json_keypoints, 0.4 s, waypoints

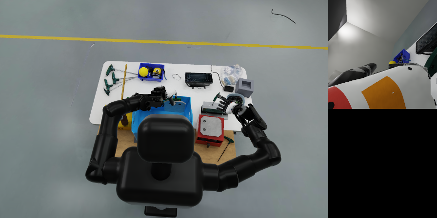R 532 -314 269, 84 53 6, 27 -33 -90, 20, tips -40 129 184, -44 173 202, -47 126 145, -65 132 133, -87 137 128. L 491 -61 226, -16 -57 -80, 98 -15 -9, 7, tips 36 115 196, 39 159 207, 41 119 149, 61 124 139, 84 127 136. Camera -169 -10 1284, 50 2 -87, 6 -100 2
{"right": {"points": [431.1, -377.8, 261.3, 526.9, -307.2, 286.8, 537.9, -320.4, 250.6], "thumb": [-40.3, 129.5, 183.8], "index": [-44.0, 172.8, 202.5], "middle": [-46.5, 125.7, 145.0], "ring": [-65.0, 131.7, 132.8], "little": [-87.4, 136.8, 128.4]}, "left": {"points": [510.9, 7.4, 322.6, 504.8, -63.1, 224.8, 478.2, -59.0, 227.2], "thumb": [36.5, 114.9, 195.8], "index": [38.8, 158.9, 206.9], "middle": [41.2, 119.2, 149.2], "ring": [61.4, 124.0, 139.4], "little": [84.2, 126.9, 136.5]}}

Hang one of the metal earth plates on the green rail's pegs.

{"right": {"points": [431.2, -376.0, 261.0, 525.5, -303.8, 290.2, 538.6, -319.1, 247.2], "thumb": [-40.3, 129.9, 183.6], "index": [-44.0, 172.3, 202.4]}, "left": {"points": [511.1, 9.1, 321.3, 501.5, -60.9, 223.7, 481.8, -57.9, 225.6], "thumb": [36.4, 114.2, 195.9], "index": [38.9, 159.2, 207.0]}}
